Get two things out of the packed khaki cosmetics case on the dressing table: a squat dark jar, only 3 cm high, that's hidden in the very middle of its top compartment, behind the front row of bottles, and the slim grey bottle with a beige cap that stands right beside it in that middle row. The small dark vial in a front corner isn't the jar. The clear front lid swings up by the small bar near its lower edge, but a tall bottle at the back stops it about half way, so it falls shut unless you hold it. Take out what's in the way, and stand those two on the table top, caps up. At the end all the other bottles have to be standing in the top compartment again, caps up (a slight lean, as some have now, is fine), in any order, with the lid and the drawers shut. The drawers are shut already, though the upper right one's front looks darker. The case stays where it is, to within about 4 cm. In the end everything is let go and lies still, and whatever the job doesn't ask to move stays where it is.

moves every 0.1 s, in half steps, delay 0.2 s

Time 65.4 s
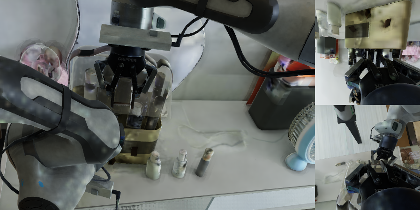C542 R503620379504592461400502494041e589554328 L495641391521530593402505520040e426534279

R498498508
R498498508 L502496499
R498498508 L501496498
R498498508 L499496498
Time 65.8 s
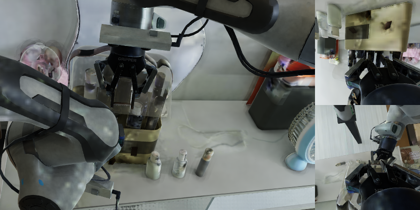C542 R503620379504592461400502494041e589554328 L495643392522531593402507521040e425535280

R498498508 L499496498
R498498508 L499496498
R498498508 L499496498
R498498508 L499496498
R498498508 L499496498
R498498508 L500500506
R498498508 L504504516
R498498508 L510514538500502500500
R498498508 L519526557e470554562
R498498508 L521538566498504499500e467566574
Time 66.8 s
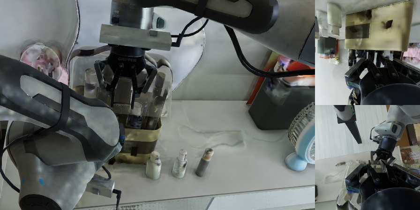C542 R503620379504592461400502494041e589554328 L496642392522531593402507521040e425536281

R498498508 L520546570
R498498508 L517548567
R498498508 L516544563
R498498508 L517536552
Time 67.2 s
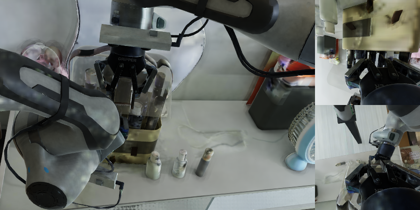C542 R503620379504592461400502494041e589554328 L498643399524530592403507523040e423541286

R498498508 L516530546e485552546
R498498508 L512520532e487538532
R498498508 L509512521
R498498508 L507508512
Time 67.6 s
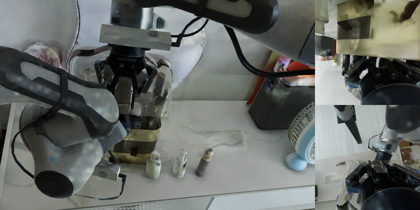C542 R503620379504592461400502494041e589554328 L499647406523531592403507522040e420547292

R498498508 L504506507
R498498508 L505506505
R498498508 L505508505
R498498508 L505508504
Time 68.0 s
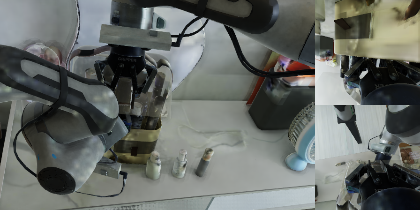C542 R503620379504592461400502494041e589554328 L499647408524531592403507522040e420549294

R498498508 L505508504
R498498508 L503508505499500502460
R498498508 L503508505499500502460
R498498508 L501508504500500500462
R498498508 L499506502500500500471
R498498508 L501506498500500500471
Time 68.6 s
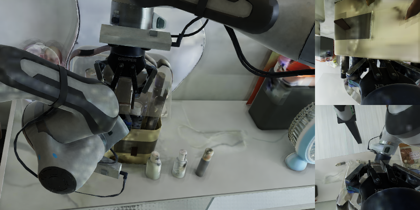C542 R503620379504592461400502494041e589554328 L500647408524531592403506523029e420549294

R498498508 L499506498500500500472
R498498508 L499506496
R498498508 L499506496
R498498508 L499506496
R498498508 L499506496
R498498508 L496502491
R498498508 L496496484
R498498508 L492486471
R498498508 L489476458
R498498508 L484464444
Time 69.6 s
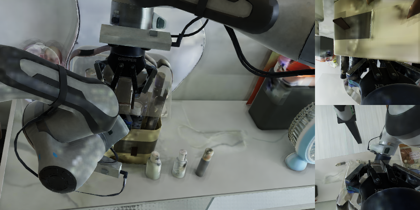C542 R503620379504592461400502494041e589554328 L500647409524531592403507523028e419550294

R498498508 L479454434e489438443
R498498508 L474450437e492436440
R498498508 L471446446
R498498508 L470452465503494503490
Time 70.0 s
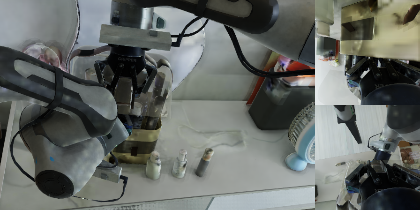C542 R503620379504592461400502494041e589554328 L501647404526532591403508525028e417548293

R498498508 L475458477505494504490
R498498508 L480464482503494503490
R498498508 L481468484504494501490
R498498508 L481468486504492501490
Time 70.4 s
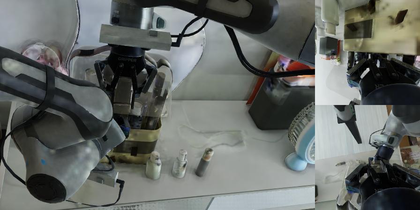C542 R503620379504592461400502494041e589554328 L500645400527532591404508525028e415545290

R498498508 L483468487504492501490
R498498508 L482466489504494501490
R498498508 L487462494506496502490
R498498508 L489462501506498502490
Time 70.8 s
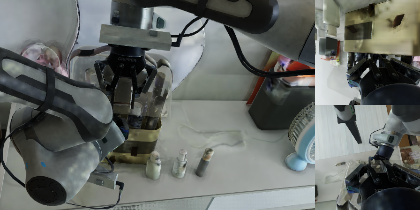C542 R503620379504592461400502494041e589554328 L499645398525533591403508524028e415544289

R498498508 L492468506506498502490
R498498508 L496480507
R498498508 L498494506
R498498508 L501506504
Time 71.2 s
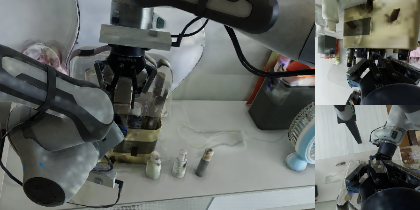C542 R503620379504592461400502494041e589554328 L497641397524531592403507523028e417541286

R498498508 L503510503
R498498508 L503510503
R498498508 L505508504
R498498508 L508508502
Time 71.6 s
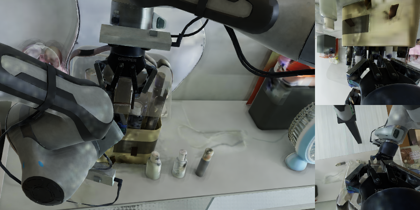C542 R503620379504592461400502494041e589554328 L496639398523531592403506522028e417540285

R498498508 L508508502
R498498508 L507506504
R498498508 L505506504
R498498508 L505506505
R498498508 L502504507
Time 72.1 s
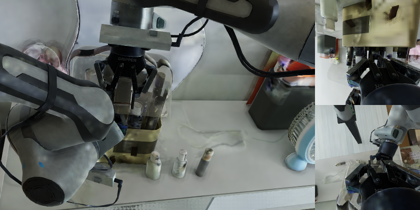C542 R503620379504592462400502494041e589554328 L497640397524531592403506523028e418540285

R498498508 L502502507
R498498508 L502500507
R498498508 L502498507
R498498508 L503498505
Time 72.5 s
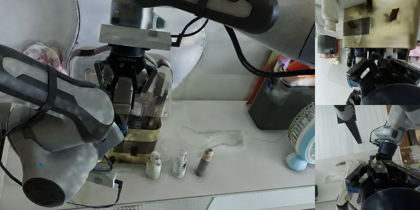C542 R503620379504592462400502494041e589554328 L497641397524531592403507523028e417540285

R498498508 L501498502
R498498508
R498498508
R498498508
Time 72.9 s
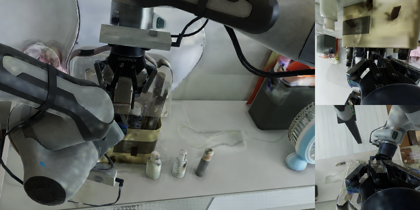C542 R503620379504592462400502494041e589554328 L497641398523531592403507522028e417541286

R498498508 L501498488
R498498508 L500496477
R498498508 L498496448
R498498508 L495496420
R498498508 L490498393e500452442
R498498508 L480494378e502442426
R498498508 L469504371
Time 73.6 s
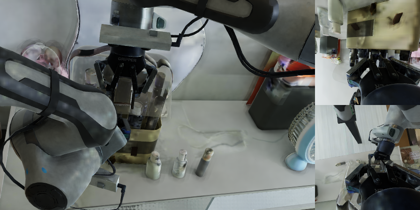C542 R503620379504592462400502494041e589554328 L500642394525532592403507524028e417540285

R498498508 L461516371501492502490
R498498508 L461540394501480502490
R498498508 L465552416501468502490e521502506
R498498508 L475562447504458501490e525538546
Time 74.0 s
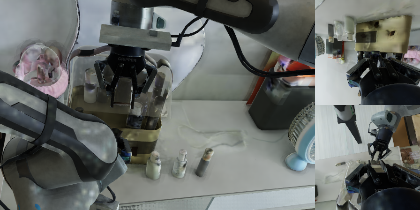C542 R503620379504592462400502494041e589554328 L501645379524532592403508523028e417537282

R498498508 L488572470502454501490
R498498508 L495594488498450501490
R498498508 L498612499493448502490
R498498508 L499624512493456502490
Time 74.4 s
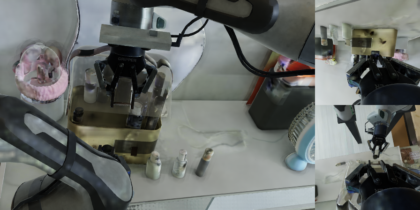C542 R503620379504592462400502494041e589554328 L498651371505528596400508503028e422541286

R498498508 L499632518493464502490
R498498508 L493616517493476502490
R498498508 L490594514496484501490e508594554
R498498508 L493560510498490499490e494568536
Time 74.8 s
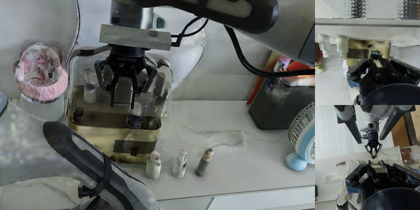C542 R503620379504592462400502494041e589554328 L498668371485529594402507483028e430556299

R498498508 L497532510
R498498508 L503510511
R498498508 L505510504
R498498508 L504510501
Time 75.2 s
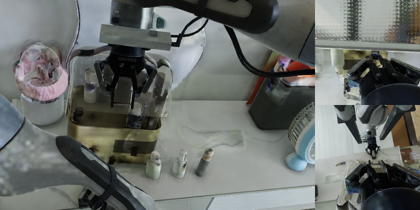C542 R503620379504592462400502494041e589554328 L497678372479530593403506476028e432568305

R498498508 L504510501
R498498508 L504510501
R498498508 L504510501
R498498508 L504510499
R498498508 L502510499
R498498508 L501510498
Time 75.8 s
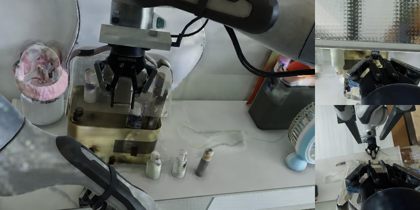C542 R503620379504592462400502494041e589554328 L497678373479530593403506476028e432568305

R498498508 L499510498
R498498508 L499510498
R498498508 L499510498
R498498508 L499510498
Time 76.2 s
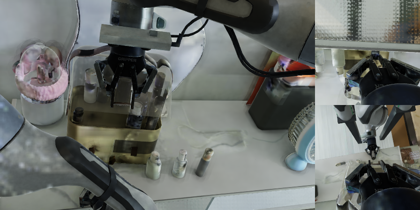C542 R503620379504592462400502494041e589554328 L497678373480529594403506477028e431568306

R498498508 L499510498496500499530
R498498508 L499510498496500499530
R498498508 L499510498496500499530
R498498508 L498502499498500499521
R498498508 L498490506500500500508
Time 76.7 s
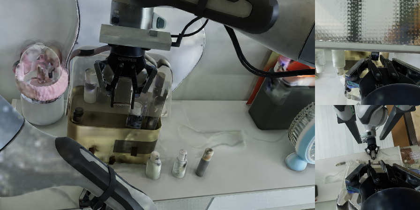C542 R503620379504592462400502494041e589554328 L497679372480531593403506477043e431569306

R498498508 L498482506
R498498508 L499482504
R498498508 L502482501
R498498508 L502484499
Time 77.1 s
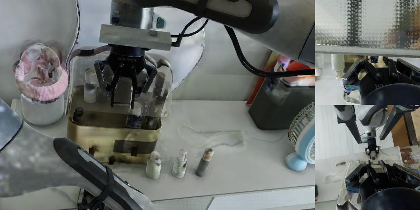C542 R503620379504592462400502494041e589554328 L497681373480532593403506477058e430570307

R498498508 L501488498
R498498508 L499490498
R498498508 L496490499
R498498508 L498484493
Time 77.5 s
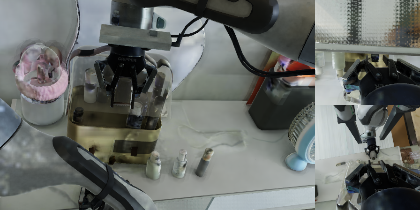C542 R503620379504592462400502494041e589554328 L498680373480532593403507477058e430570306

R498498508 L500478485
R498498508 L503460466
R498498508 L505444445
R498498508 L513434439503502503500e495460482
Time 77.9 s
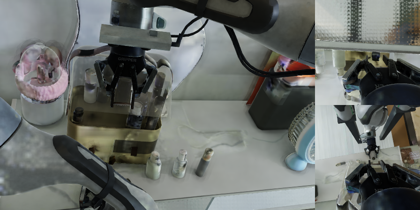C542 R503620379504592462400502494041e589554328 L498678373481531593403507477058e430569306

R498498508 L520426443509502505500e503464482
R498498508 L540438461514504508500
R498498508 L558452479520506510500
R498498508 L588458497528512512500
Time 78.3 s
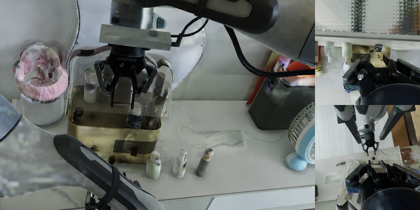C542 R503620379504592462400502494041e589554328 L504670367484530594402507481058e431565304

R498498508 L619458512534516513500
R498498508 L627464521536516514500
R498498508 L620472523532514511500
R498498508 L588488520525508509500
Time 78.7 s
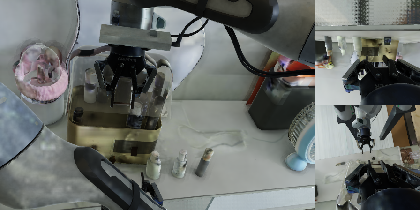C542 R503620379504592462400502494041e589554328 L516662365490518598401504489058e438565303

R498498508 L560502517517504505500e561536496
R498498508 L529514514512500503500e539532501
R498498508 L513518512508498502500
R498498508 L506518508
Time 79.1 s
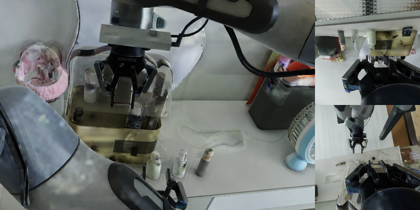C542 R503620379504592462400502494041e589554328 L530657367496506600400500496058e449567301

R498498506 L505516505
R498498508 L505516504
R498498508 L505516504
R498498506 L503516503
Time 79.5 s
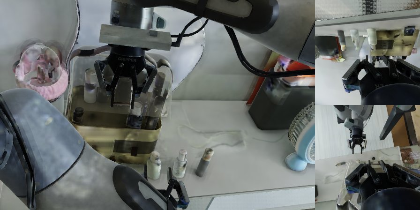C542 R503620379504592462400502494041e589554328 L530657368496505600400499496058e451567300

R498498506 L504516501
R498498506 L502510499
R498498508 L502504501
R498498506
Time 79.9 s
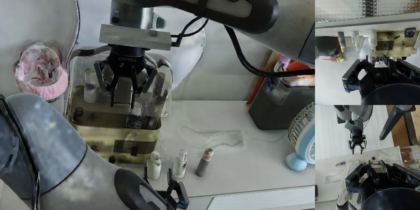C542 R503620379504592462400502494041e589554328 L531659368495504600400499495058e452569301

R498498506 L499492502
R498498506 L500492500
R498498506 L498494499
R498498506 L499494498
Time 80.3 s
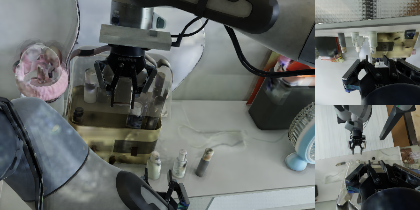C542 R503620379504592462400502494041e589554328 L531660368495504600400500495058e452571302

R498498506 L499494498
R498498506 L499494498
R498498506 L499494498
R498498506 L499494498
R498498506 L500500506507502498500
R498498506 L500504515515502498500
R498498506 L500516531528502495500
R498498506 L499532541540500492500e568570494
R498498506 L503542549536498489500e575578492
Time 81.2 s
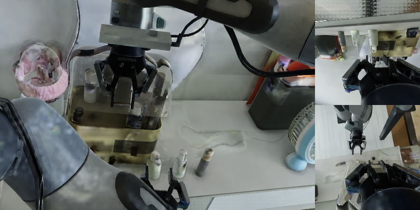C542 R503620379504592462400502494041e589554328 L531658370496499600400499496058e453572302

R498498506 L509548550530498488500
R498498506 L513538551519498491500
R498498506 L508528554511498491500
R498498506 L500522554505496491500e522530496
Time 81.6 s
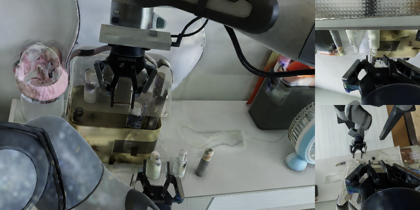C542 R503620379504592462400502494041e589554328 L531661376497482598400501497058e460577300

R498498506 L496520551500498492500e520518495
R498498506 L495520532500500494500
R498498506 L492518514498500493500
R498498506 L493518502498498493500
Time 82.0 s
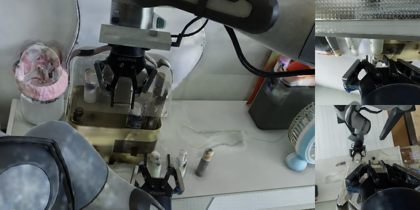C542 R503620379504592462400502494041e589554328 L531661383496478598400502497058e462581300

R498498506 L494518500496498493500
R498498506 L494518500495498495500
R498498506 L493518502495498495500
R498498506 L491518502495498495500
R498498506 L491518502495498495500
R498498506 L493518502495498495460
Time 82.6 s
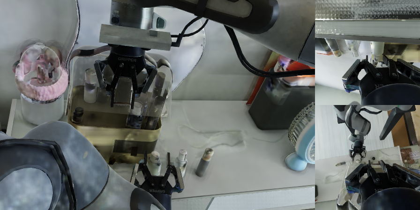C542 R503620379504592462400502494041e589554328 L531661384497478597400502497058e463581300

R498498506 L496512501497498497460
R498498506 L499506502499498498460
R498498506 L501502502501500498460
R498498506 L501500502500500500476
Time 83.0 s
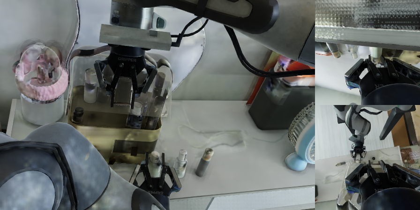C542 R503620379504592462400502494041e589554328 L530663384496479598400504496032e464582300

R498498506 L499500502500500500477
R498498506 L498500501500500500477
R498498506 L498500501500500500477
R498498506
R498498506
R498498506
R498498506
R498498506 L500488500
R498498506 L500478500
R498498506 L492448498
R498498506 L487420494e482424483
R498498506 L462402481e467398478
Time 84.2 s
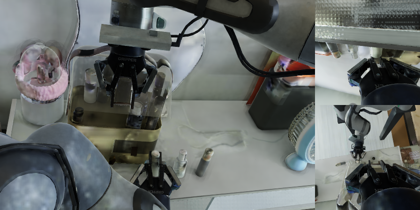C542 R503620379504592462400502494041e589554328 L530663384495479598400505496022e464581299

R498498506 L438392468498500501490
R498498506 L402396448497500503490
R498498506 L371402435497500503490
R498498506 L358408429497500503490
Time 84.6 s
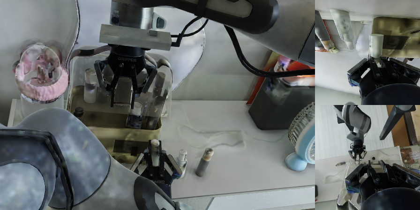C542 R503620379504592462400502494041e589554328 L527651385493478597400506494022e461571297

R498498506 L356412427e403372454
R503498505 L367416449500498506490e407392455
R503498505 L388422471
R503498505 L420428505
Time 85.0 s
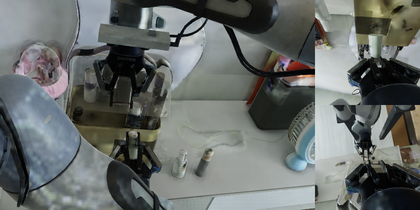C542 R502620379504592462400502494041e589554328 L510640378491480598401507492023e451555293

R503498505 L450434530
R503498505 L478446533e455468481
R503498505 L494456529501506502490e463480492
R503498505 L506470516503508503490
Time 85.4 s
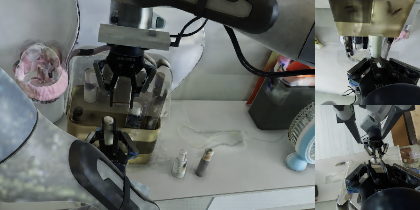C542 R502620379504592462400502494041e589554328 L496631381488481597401506489022e442546289

R503498505 L512480508503508505490
R503498505 L516484500502508507490
R503498505 L519486499502508507490
R503498505 L519484499502508507490
